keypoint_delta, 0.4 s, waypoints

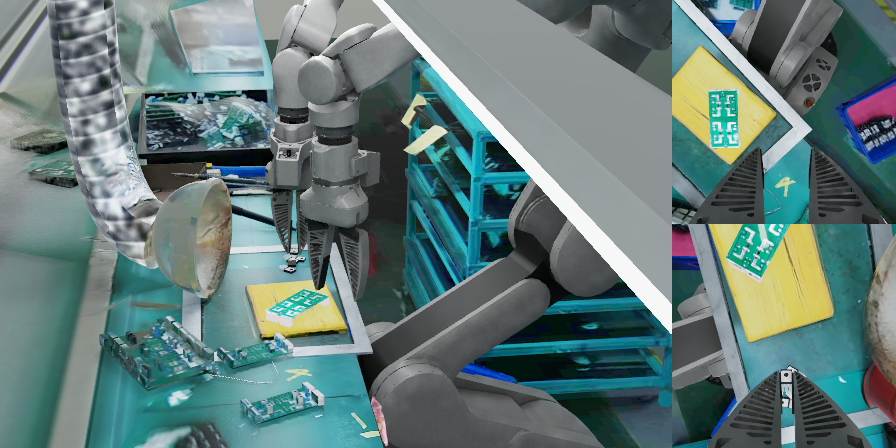R -76 759 1855, -1 100 0, -100 -1 9, 14. L 4 706 1561, 2 100 1, 81 -1 -58, 63. Camera 815, 0 36 93, 100 0 0

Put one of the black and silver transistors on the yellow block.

R537515426499501504507501496 L539491436502501497495500503
